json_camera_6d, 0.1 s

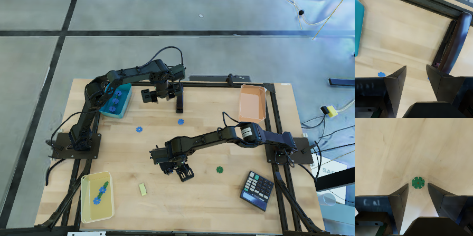R 8 210 1004, 0 42 91, -42 -82 38, 41. L -72 -85 1066, -2 42 91, 97 -22 12, 42. Camera 1027, 0 -42 -91
{"right": {"position": [0.008, 0.210, 1.004], "rotation": [-0.907, 0.382, -0.180, -0.422, -0.822, 0.382], "gripper": 0.041}, "left": {"position": [-0.072, -0.085, 1.066], "rotation": [-0.254, -0.879, 0.402, 0.967, -0.222, 0.125], "gripper": 0.042}}

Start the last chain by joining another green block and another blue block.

{"right": {"position": [0.008, 0.210, 1.004], "rotation": [-0.907, 0.381, -0.181, -0.422, -0.822, 0.382], "gripper": 0.042}, "left": {"position": [-0.009, -0.030, 1.085], "rotation": [-0.154, -0.896, 0.416, 0.988, -0.130, 0.087], "gripper": 0.042}}
